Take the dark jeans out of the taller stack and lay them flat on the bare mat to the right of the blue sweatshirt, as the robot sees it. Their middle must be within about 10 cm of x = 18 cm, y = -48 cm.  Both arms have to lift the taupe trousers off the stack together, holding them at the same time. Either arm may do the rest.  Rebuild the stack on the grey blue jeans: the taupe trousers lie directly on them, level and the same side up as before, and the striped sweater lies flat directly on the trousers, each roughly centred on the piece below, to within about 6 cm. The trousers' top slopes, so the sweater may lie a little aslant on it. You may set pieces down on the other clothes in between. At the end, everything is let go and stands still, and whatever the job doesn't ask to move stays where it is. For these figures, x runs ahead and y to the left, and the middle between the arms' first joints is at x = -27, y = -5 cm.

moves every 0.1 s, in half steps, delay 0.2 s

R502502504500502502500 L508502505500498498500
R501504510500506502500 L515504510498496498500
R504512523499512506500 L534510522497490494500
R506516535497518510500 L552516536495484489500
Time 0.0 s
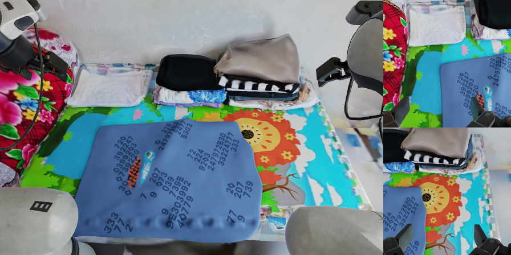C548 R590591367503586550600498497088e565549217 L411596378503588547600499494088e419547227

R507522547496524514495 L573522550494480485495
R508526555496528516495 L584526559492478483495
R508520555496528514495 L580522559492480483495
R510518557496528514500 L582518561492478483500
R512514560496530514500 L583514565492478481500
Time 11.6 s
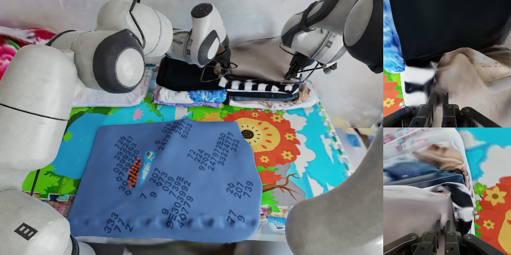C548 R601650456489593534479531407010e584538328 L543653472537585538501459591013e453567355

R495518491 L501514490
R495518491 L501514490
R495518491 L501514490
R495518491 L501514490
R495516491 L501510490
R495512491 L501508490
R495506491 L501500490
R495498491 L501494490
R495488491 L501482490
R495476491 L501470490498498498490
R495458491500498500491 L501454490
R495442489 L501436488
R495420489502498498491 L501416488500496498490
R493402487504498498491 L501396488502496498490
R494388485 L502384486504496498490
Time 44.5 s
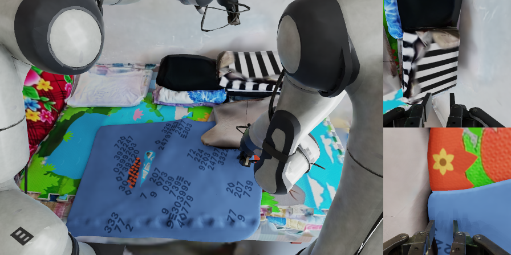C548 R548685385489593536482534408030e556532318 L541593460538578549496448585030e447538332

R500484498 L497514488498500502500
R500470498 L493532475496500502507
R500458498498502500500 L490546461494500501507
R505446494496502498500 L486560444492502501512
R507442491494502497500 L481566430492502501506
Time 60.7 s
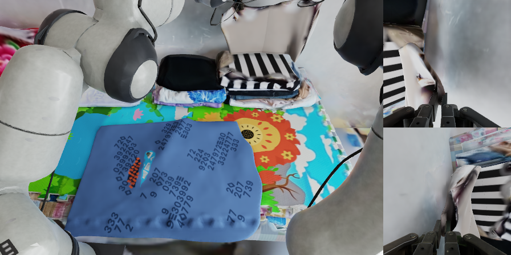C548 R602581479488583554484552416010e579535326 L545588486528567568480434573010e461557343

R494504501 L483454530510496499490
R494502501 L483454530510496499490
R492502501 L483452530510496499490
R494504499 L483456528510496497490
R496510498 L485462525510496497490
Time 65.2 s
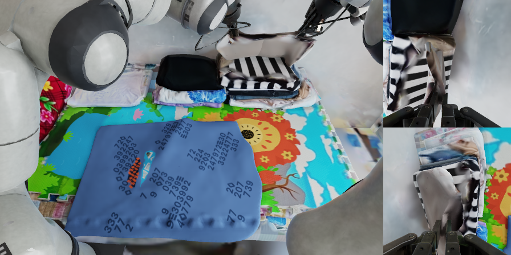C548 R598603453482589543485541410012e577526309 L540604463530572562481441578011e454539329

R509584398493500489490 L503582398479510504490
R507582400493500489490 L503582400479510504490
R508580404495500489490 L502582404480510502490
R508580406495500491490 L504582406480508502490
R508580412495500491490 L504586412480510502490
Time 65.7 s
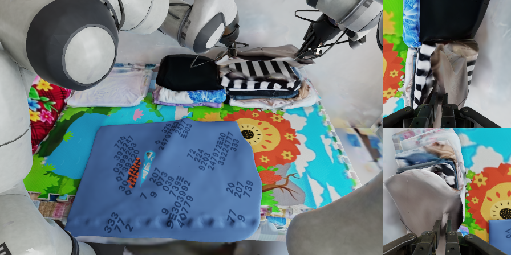C548 R597617440482591537487535407012e577524304 L540617450531577555485447583011e452536326

R505580418497500492490 L503586418480510502490
R504576430497500494490 L501584432482510502490
R503574440499500494490 L500582444482510502490
R504568460498500496490 L502578466484510500490
R506568479 L506576485486508500490
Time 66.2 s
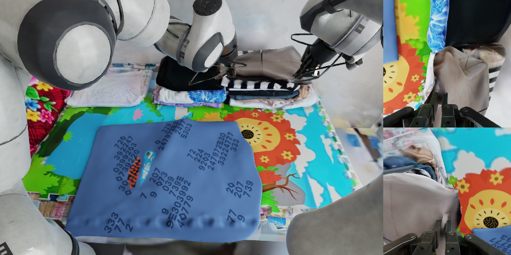C548 R597631430483593532489531405012e577524303 L539631439532582548487453588011e452536325

R510566503 L509574509488508501490
R514564524500504496490 L511574527488506501490
R517556544501504494490 L515566546488506501490
R521546563501504494490 L519558562490504499490
R526540575503504494490 L522552573490504499490
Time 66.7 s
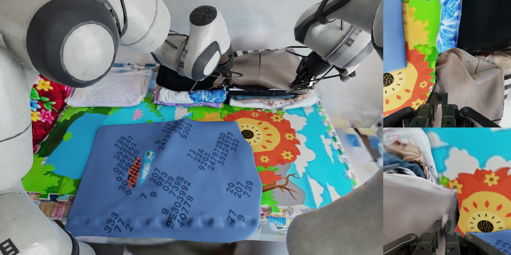C548 R596641429482594530490528405011e577525307 L538640439532584544489457590011e452538329

R526536579503504494490 L524550575490504501490
R526534577503504494490 L524548573490504501490
R527530569503504494490 L525546567490506501490
R527526551 L523542549490506499490
R526522541 L524540541490506499490
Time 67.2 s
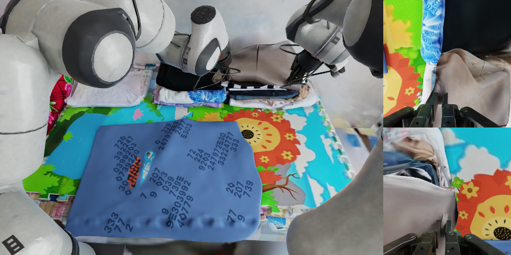C548 R596646442483594530490529405011e577531319 L538645452532584544489457589011e455546337

R525520533 L523536531488506499490
R523518527 L521534526488506499490
R522516518 L520532518488506499490
R523514515498506498490 L521532514490506497490
R523514511498506498490 L521532510490506497490
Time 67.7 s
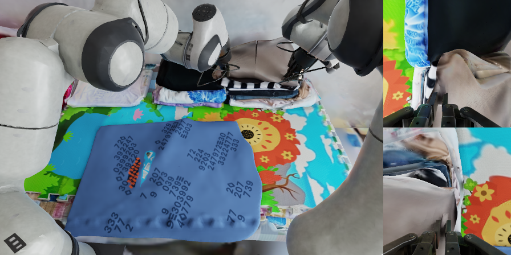C548 R597648451484594531491530405011e577535326 L539647461531584544489457590011e457552343

R523514511498506498490 L521530510490506497490
R523514507498506498490 L521530508490506499490
R524514505498508498490 L521530506488506499490
R524514505498508498490 L521530506488506499490
R524512501498508500490 L522528502490506497490
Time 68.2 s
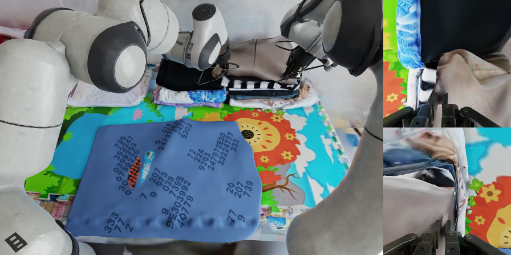C548 R597649454484594531492530405011e577537329 L539648464531584545489457589011e457555345

R525512497498508500490 L522528498490506497490
R523512492498508500490 L521528494490506497490
R523512492498508498490 L521528492490506497490
R523512490498508498490 L521528492490506497490
R523510490498508498490 L521528492490506497490
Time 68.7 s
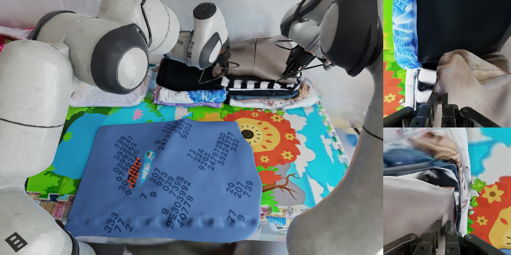C548 R597649456483594531492530405011e577538330 L539648466531584544489457589012e457557346

R521510490500508498490 L519526492490506499490
R519510492500506498490 L515522492492506499490
R515510494 L511516491496504500490
R511508493 L507510491
R509508495 L503504490
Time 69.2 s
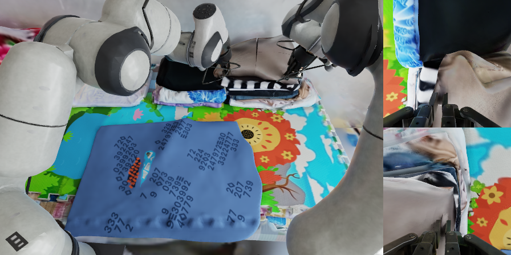C548 R599649455484594530489529405011e577539330 L541651466533585541490460591012e458559347

R507506495 L501500492
R504506496 L499498492
R504504496 L499498494
R502504496 L499498494
R502504496 L497498494
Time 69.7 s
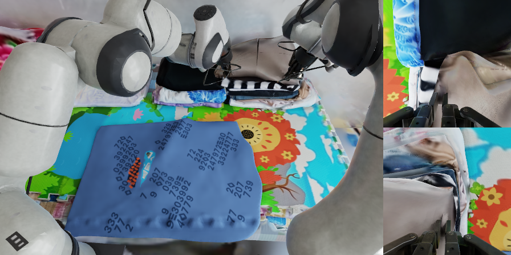C548 R599650455484594531489529405011e577539330 L542652466534585540490461591012e458560348

R502502496 L497498494
R502502496 L497498494
R502502496 L497498494
R502502496 L497498494
L497498494
L497498494
L496498496
L496498496
L496500496
L496502496
L496504496
L496504498
L496502500
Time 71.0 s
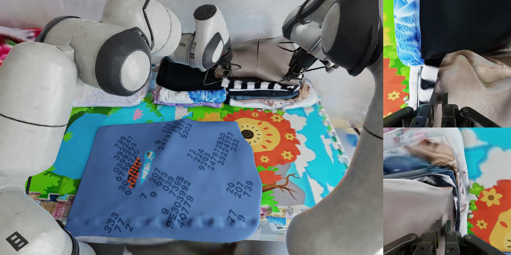C548 R600650455485594531488529405010e577539330 L542651465534585540491460591011e458559347

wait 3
R500496500 L498498502
R500494500 L498496502
R500488500 L498488502
R500480500 L498482502
R500468500 L498472502
R500458498 L498466502
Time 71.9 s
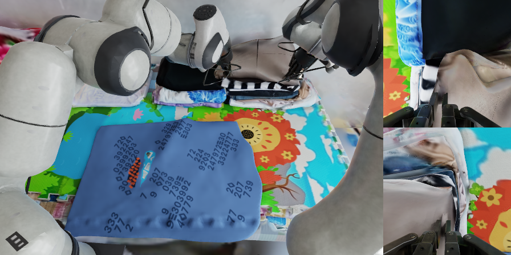C548 R600650455485594531488529405010e577538330 L542651464534585540491461591011e458559347

R500442498504498498490 L498456502502500502490
R498426498 L498446502
R496410496504498498490 L496430504504498500490
R495398491504500498490 L496420502
R491390489504498498490 L494414501506496501490
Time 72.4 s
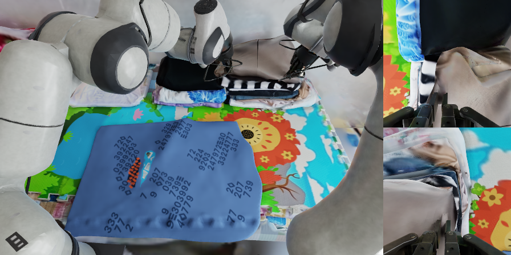C548 R601647455485593532488531406010e577537329 L542645464534585540491460591011e457556345

R489386487504498498490 L492412501506494501490
R488384483506498499490 L490408499506494501490
R486382482 L490406499506494501490
R486382478506498501490 L488404497506494503490
R484380476 L488404497506494503490
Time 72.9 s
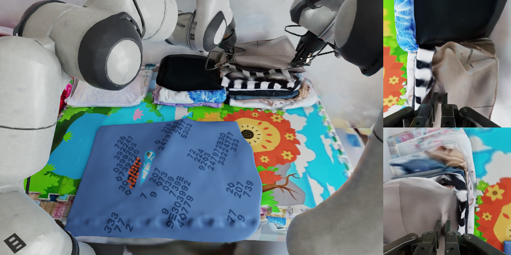C548 R601632456486592536487534407010e577533323 L543631463535583543491457590010e456550341

R487378474506498499491 L489402495508492503490
R487376472 L489400495508492503490
R485374472506498499491 L489400495510492503490
R485374472 L487398495510494505490
R485372472506498501491 L486396496511494505490
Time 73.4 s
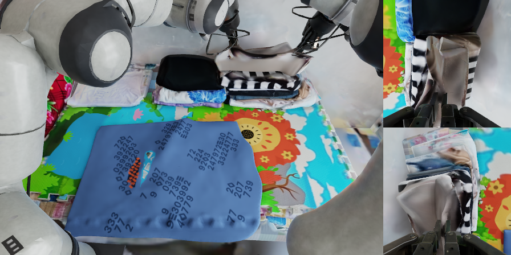C548 R601615454487591539487537408009e577529315 L543614461535582546489455589010e454544335

R485370472506498501491 L486396496511492505490
R483372472 L484400496511492505490
R481376472504498498491 L482406496510492505490
R473388467 L475418491510494505490
R468398464 L469430489508494505490
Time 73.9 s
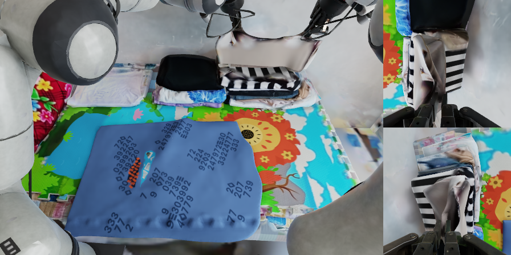C548 R601599450487590542486540410009e577525306 L543596457535580549488452587010e451538329

R459414455 L460446482508494505490
R451428450 L452458475506494505490
R444448444 L443478468503494506490
R436462437500496500491 L437492465503496506490
R430480436 L431512464501498506490
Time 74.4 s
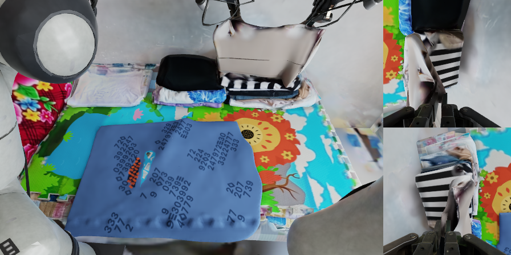C548 R597588446487590542486540410009e577523300 L539586453535579550487451586010e447533323

R426492438500498500491 L427524466
R423504445500496498491 L424534474502500504490
R421510451 L422540479
R422518461502496498491 L423546488502504502490
R425522468 L424550496
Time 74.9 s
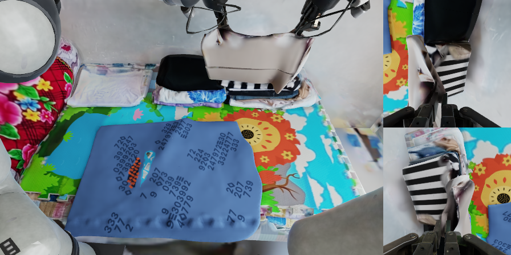C548 R586593438486591538486536408009e576521293 L528591444532581548486454587010e440527316

R428524474 L427552502502504502490
R430526480 L431552507
R435522483504498498491 L437548509502504502490
R443514488 L442540512
R456498493 L456522515
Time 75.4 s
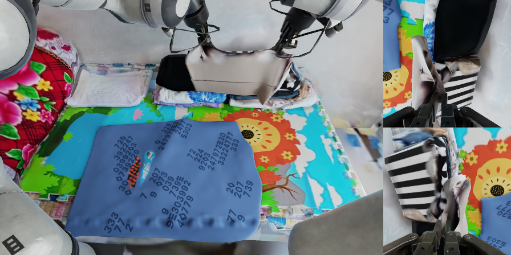C548 R573606434486592536487535407009e574521291 L514604441533583545487457589010e436525312

R464492498506498499491 L464514518
R470490501506498497491 L470506519506502501490
R474490503506498497491 L472504519
R477484506506498497491 L478500520
R481482508504498498491 L480496522506502503490
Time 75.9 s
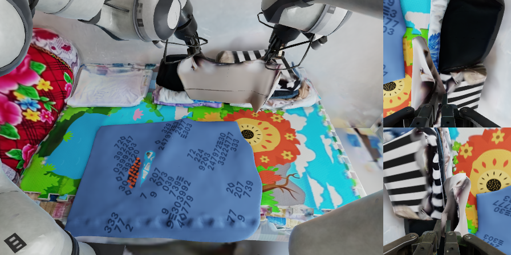C548 R565613431486592536487534407009e573521292 L507612440533584543488458590010e434525312

R483480508 L482494522506502501490
R483482510506498499491 L482492522506502501490
R483482510506498499491 L482492522506502501490
R483482510506498499491 L481492524506502503490
R483482508 L483492524508504503490
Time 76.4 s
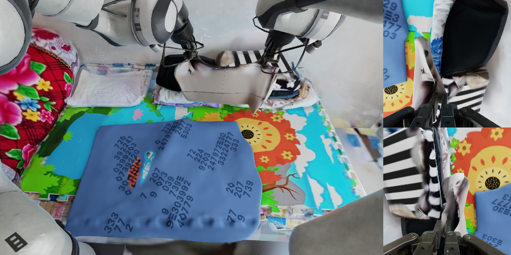C548 R563615431486592535487533407009e573521292 L505615439533584542488459591010e434525312

R487478509 L487488525508504501490
R491474509506498499491 L489486525508502501490
R493472511506498499491 L493484523508502501490
R495470511506498499491 L493482525508502501490
R495470511506500499491 L495480526508502501490
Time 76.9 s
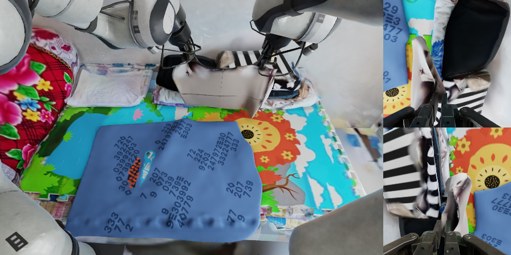C548 R561617431486593535487533407009e573521293 L503617439533585542488460591010e434525312

R495470511506500499491 L495480526508502501490
R497472510 L496482522506502501490
R499476506 L498486518
R502480502 L500490514
R502486498 L501496508
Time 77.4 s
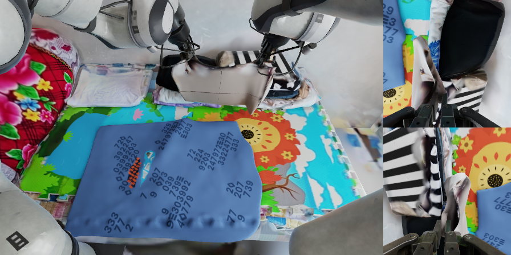C548 R560615432486592537487535407009e573521293 L502615441533583544489457590010e434525312

R503492494 L502500504
R503496492 L502504502
R501498492 L500506502
R501500492 L500506502
R501502492 L500506502
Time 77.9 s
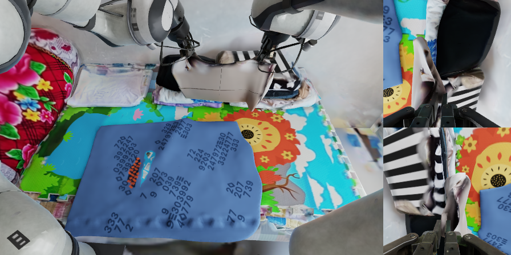C548 R560613433486591538488537408009e573521292 L502614442534583545489456589010e433525312

R501502492 L500506502
R503502494 L500506502
R502502496 L500504502
L502504504
L502504504
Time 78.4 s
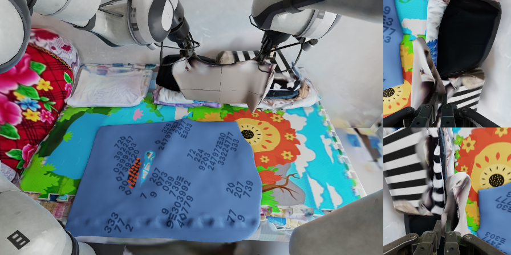C548 R560613432486592537488536408009e573521292 L502614442533583544489457589010e433525313

L500504504
L500502504
hold
hold
hold
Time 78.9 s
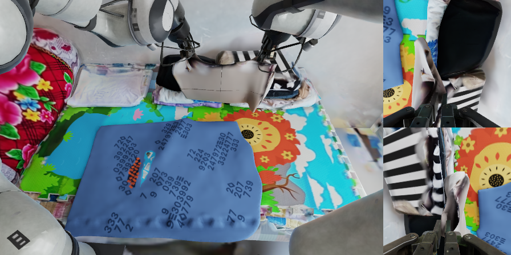C548 R560613432486592537488536407010e573521292 L502615442533583544489457590010e434525313

hold
hold
hold
hold
hold
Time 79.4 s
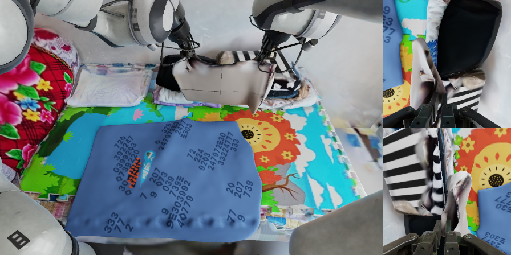C548 R560613432486592537488536407010e573521292 L502615442533583544490457590009e434525313

hold
hold
hold
hold
hold
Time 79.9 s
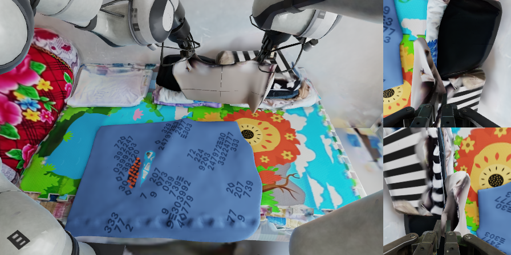C548 R560613432486592537487536407010e573521292 L502615442533583544490457590009e434525313

hold
hold
hold
hold
hold
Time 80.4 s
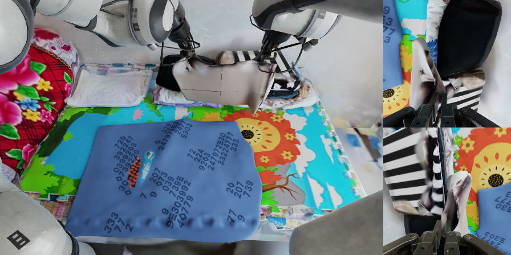C548 R560613432486592537487536407010e573521292 L502615442533583544490457590009e434525313

hold
hold
hold
hold
hold
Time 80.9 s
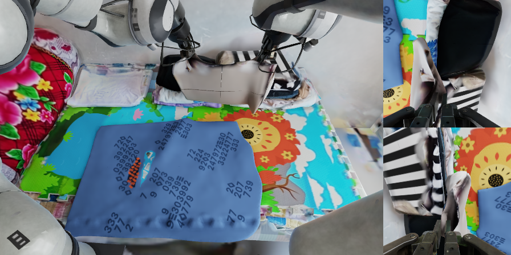C548 R560613432486592537487536407010e573521291 L502615442533583544490457590009e434525313

hold
hold
hold
hold
R500508502 L498504500
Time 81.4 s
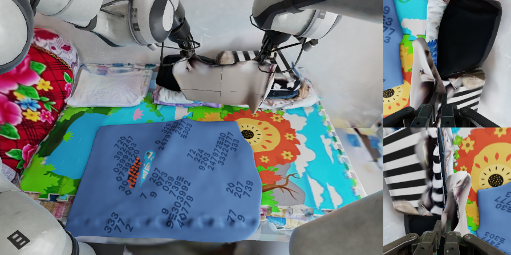C548 R560613432486592537487536407010e573521291 L502615442533583544490457590009e434525313

R500514502 L498510500
R500524500 L498520498
R500534498 L496530496
R499542492500498500491 L496538485
R497542488 L499546470
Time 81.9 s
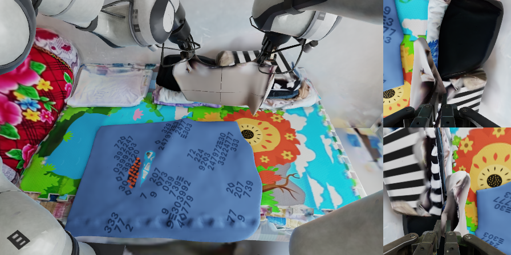C548 R560615431486592536487535407010e573521291 L502616442533584544490457590007e434525314

R488534483504498500491 L511556439496504500500
R479530474504498502491 L519558416494506499500
R473530457502498502491 L521556396492506497500
R470530442500496504491 L521550382492506497500
R467528434500496504491 L516544367490506497500
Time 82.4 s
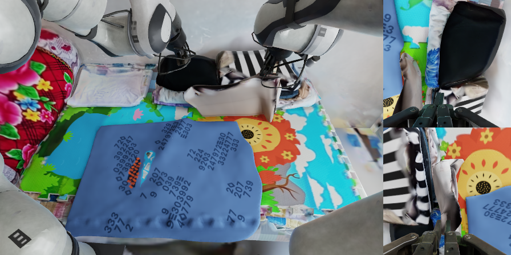C548 R563624424487594532488531406009e573521290 L499623442531584545489457589000e434526315

R465526430500496504491 L514538357490506495500
R467514454 L511522378492504495500
R469518456504496502491 L509526376492506495500
R469522456504496502491 L508532374492506495500
R469516470 L510528390492504495500
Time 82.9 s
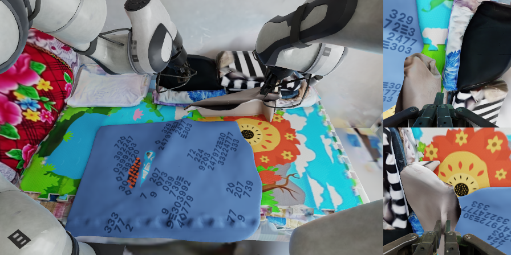C548 R562632409486595527488526404009e575520282 L499631429531586541491460591000e433524311

R469524467504498502491 L508538388492504495500
R468530462502496502491 L506546386492504495500
R468522476 L507538398494504497500
R469528472504496502491 L505546394494506497500
R467534468502496502491 L504550390492504497500
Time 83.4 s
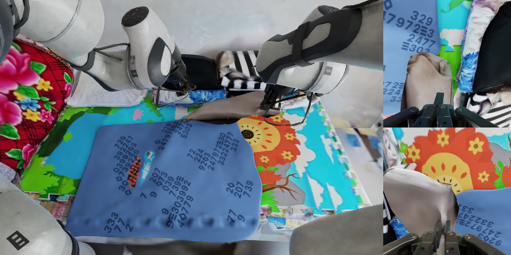C548 R562639398486596523489522403009e576520277 L499638418532587537492463593000e433523307

R468524478 L503540402494504497500
R469532474504498504491 L501546398494504497500
R467536472504498504491 L501552396494504497500
R468526482506498505491 L500544405494504497500
R468534478503498506491 L500554403494504499500
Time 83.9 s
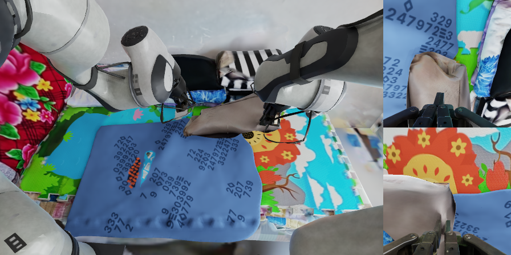C548 R561648388487597519490518402009e576520276 L499647408533588534493467594000e434523307

R468540476503498506491 L498562403494504499500
R471528487503498506491 L497554417496504502500
R475540485 L497566415496504504500
R476550481502498504491 L495576415494502503500
R479542492 L496568425494502503500
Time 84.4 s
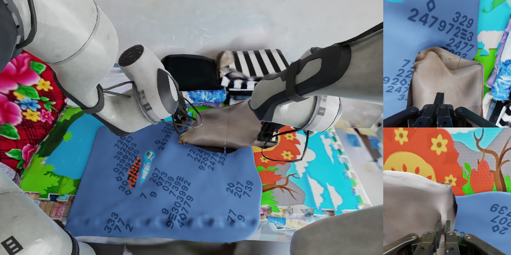C548 R560657379485598516491515402009e576520276 L499655398535588531494469595000e436523306

R481556488500500502491 L496574425493504505500
R483566490500500502491 L498580425494502503500
R486554500 L499562437
R490558501 L501564440
R492556503500500498491 L500562446
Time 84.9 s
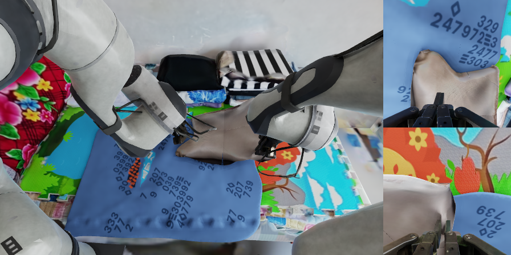C548 R558666371482597514491513401009e576520279 L498666388536589527495473596000e440525309

R491552505 L500558448498502504500
R493550505 L499556450497502506500
R495548506501500494491 L499550452495502506500
R499544508501500492491 L499544452495500506500
R501540512501500492491 L499536454497500506500
